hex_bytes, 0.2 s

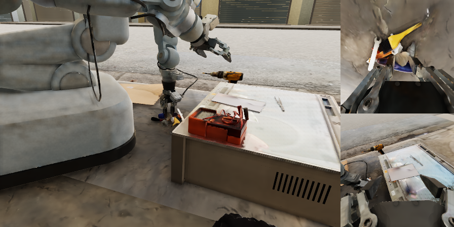R 163 141 790, 59 59 55, 67 2 -74, 101. L -7 478 1069, 0 100 0, -79 0 -62, 36. Camera 512, 0 40 92, 100 0 0

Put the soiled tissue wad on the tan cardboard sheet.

8008008008008008000007FC80371E800800800B45
